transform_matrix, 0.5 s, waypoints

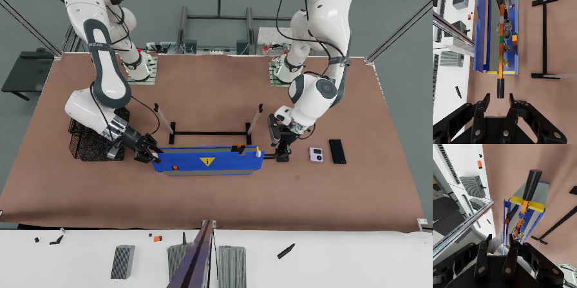R 692 -212 332, 36 65 -67, -87 -2 -49, 47. L 640 299 277, 27 -16 -95, -96 -3 -27, 52. Camera 868 27 1050, -31 0 -95, -1 100 0
right matrix: 0.333 -0.872 0.359 0.692 -0.761 -0.024 0.648 -0.212 -0.557 -0.489 -0.672 0.332; gripper: 0.047
left matrix: -0.016 -0.963 0.269 0.640 -0.987 -0.028 -0.161 0.299 0.162 -0.268 -0.950 0.277; gripper: 0.052

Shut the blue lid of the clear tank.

right matrix: 0.404 -0.822 0.401 0.659 -0.732 -0.027 0.681 -0.214 -0.549 -0.568 -0.613 0.322
left matrix: -0.017 -0.963 0.269 0.640 -0.987 -0.027 -0.159 0.299 0.160 -0.268 -0.950 0.277
